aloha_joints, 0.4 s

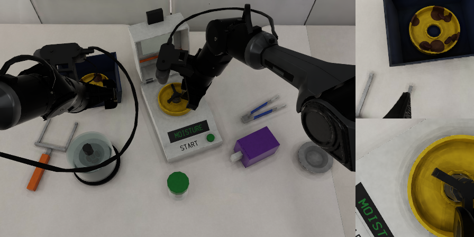R joints 26 132 -104 13 54 -59, 419 -6 79, 4 29 -95, 99 -16 0, 6. L joints -22 95 -50 34 24 -56, 368 205 140, 51 5 -86, 11 -99 1, 96. Camera 3 7 713, 49 1 -87, 1 -100 0
[-0.380, 1.665, -0.878, 0.589, 0.411, -0.983, 0.97, 0.446, 2.302, -1.813, 0.231, 0.941, -1.037, 0.06]

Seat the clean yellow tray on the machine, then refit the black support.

[-0.380, 1.665, -0.878, 0.589, 0.411, -0.983, 0.97, 0.441, 2.299, -1.790, 0.243, 0.921, -1.052, 0.00]
